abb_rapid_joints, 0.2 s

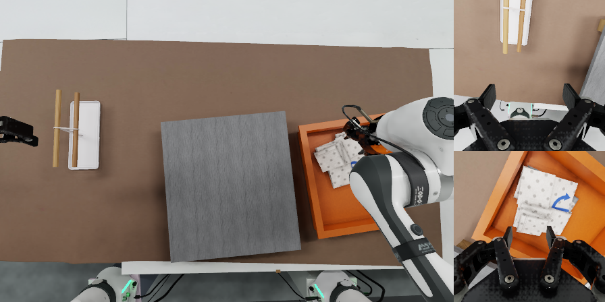R joints 2 -5 4 -123 -7 117 61, 517 -379 179, 0 -11 -99, -77 -63 7, 55. L joints -3 -4 0 -93 -2 79 -5, 485 447 352, -18 -5 -98, 15 -99 2, 88. Camera 433 -1 884, 9 -1 -100, 1 -100 1
T_ROB_R: MoveAbsJ [1.7,-5.5,4.1,-122.5,-6.8,117.1,60.7], vmax, fine, tool0;
T_ROB_R: g_MoveTo 55.2;
T_ROB_L: MoveAbsJ [-2.8,-4.1,0.4,-93.0,-2.0,79.3,-5.3], vmax, fine, tool0;
T_ROB_L: g_MoveTo 87.8;

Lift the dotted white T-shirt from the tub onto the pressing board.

T_ROB_R: MoveAbsJ [2.3,-6.5,6.4,-127.3,-9.4,122.2,74.0], vmax, fine, tool0;
T_ROB_R: g_MoveTo 49.4;
